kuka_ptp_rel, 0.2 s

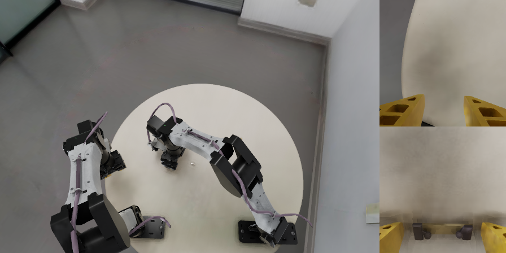R joints 52 131 102 -63 1 -17, 265 108 12, -1 -2 -100, 93 -36 -1, 70. L joints 27 76 51 -66 0 -3, 178 323 85, -1 -1 -100, 51 -86 0, 34. Camera -22 43 835, 46 2 -89, 4 -100 0

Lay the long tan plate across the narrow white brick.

R: PTP_REL {A1 0.05, A2 -0.14, A3 -0.24, A4 0.33, A5 0.37, A6 0.06}
R: GRIP(51.9)
L: GRIP(34.2)
